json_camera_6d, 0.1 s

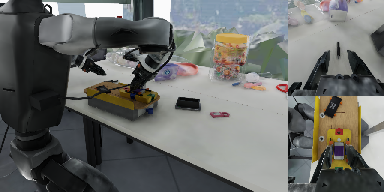R -28 -29 781, -47 65 60, 55 -32 77, 32. L -184 -106 1059, 81 40 42, 28 36 -89, 42. Camera 359, 0 -92 -38
{"right": {"position": [-0.028, -0.029, 0.781], "rotation": [-0.693, -0.690, 0.209, 0.548, -0.315, 0.775], "gripper": 0.032}, "left": {"position": [-0.184, -0.106, 1.059], "rotation": [0.507, -0.843, -0.183, 0.284, 0.363, -0.887], "gripper": 0.042}}

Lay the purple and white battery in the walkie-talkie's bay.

{"right": {"position": [-0.028, -0.030, 0.781], "rotation": [-0.694, -0.689, 0.211, 0.548, -0.316, 0.774], "gripper": 0.038}, "left": {"position": [-0.184, -0.106, 1.059], "rotation": [0.507, -0.842, -0.182, 0.284, 0.363, -0.887], "gripper": 0.044}}
